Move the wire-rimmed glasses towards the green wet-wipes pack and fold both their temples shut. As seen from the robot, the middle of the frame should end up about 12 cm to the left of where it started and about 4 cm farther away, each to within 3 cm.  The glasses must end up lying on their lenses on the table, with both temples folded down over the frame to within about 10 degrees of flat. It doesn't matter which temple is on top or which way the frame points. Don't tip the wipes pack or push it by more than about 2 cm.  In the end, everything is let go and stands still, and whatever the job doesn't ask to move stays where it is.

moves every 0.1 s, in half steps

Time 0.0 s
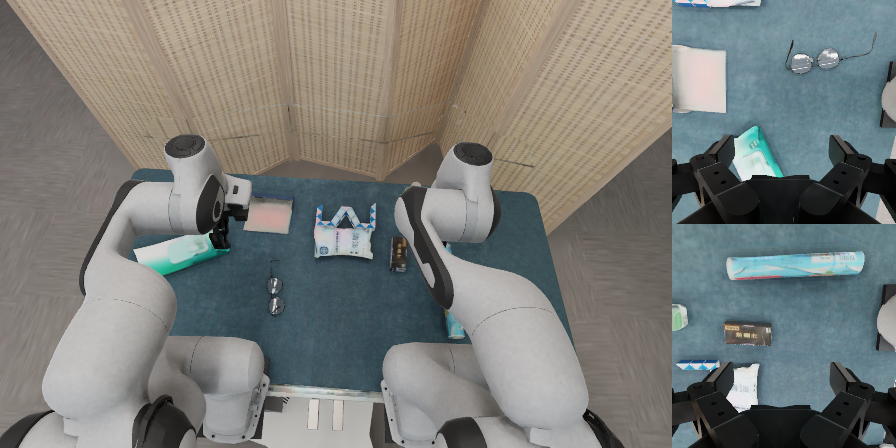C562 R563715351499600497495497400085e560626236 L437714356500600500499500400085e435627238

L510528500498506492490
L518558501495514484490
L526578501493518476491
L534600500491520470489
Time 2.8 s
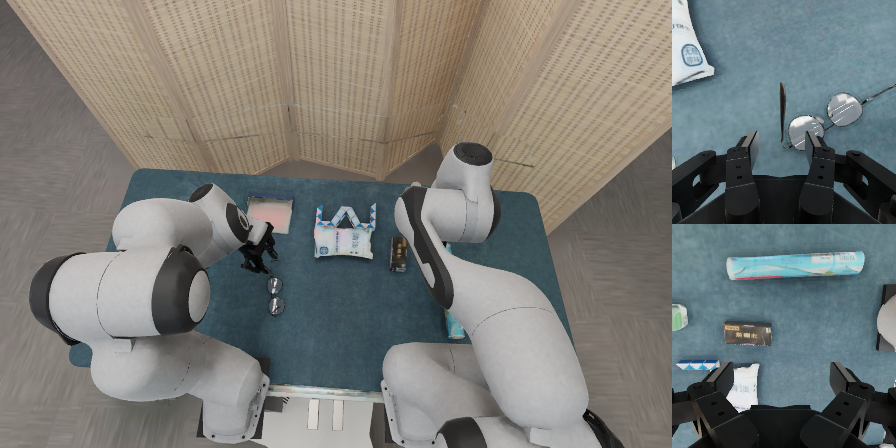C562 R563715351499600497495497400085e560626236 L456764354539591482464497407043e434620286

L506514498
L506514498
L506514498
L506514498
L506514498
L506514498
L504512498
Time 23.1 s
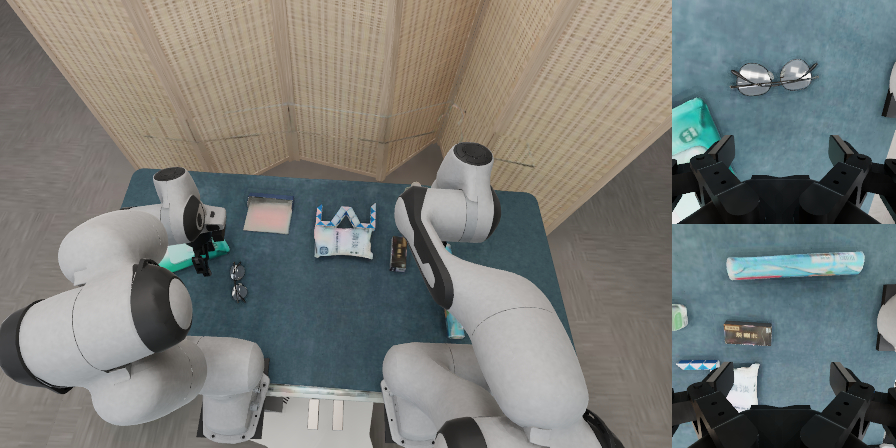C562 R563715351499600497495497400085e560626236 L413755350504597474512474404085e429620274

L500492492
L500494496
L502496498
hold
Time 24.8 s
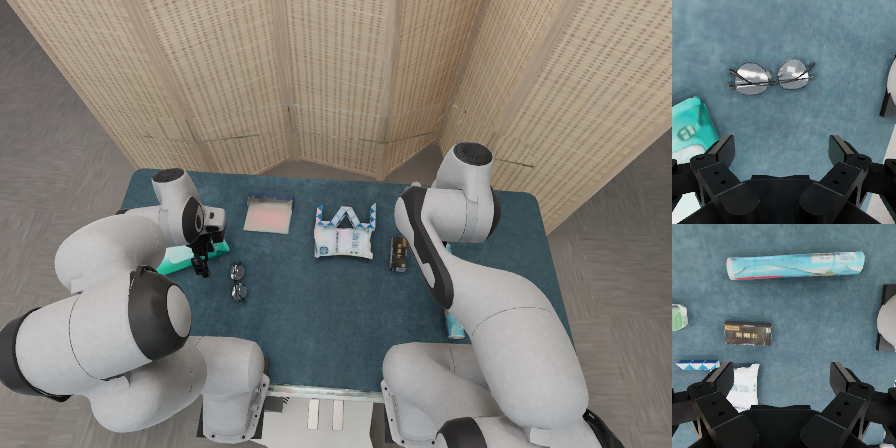C562 R563715351499600497495497400085e560626236 L413754349503597475512475404085e429620272

done
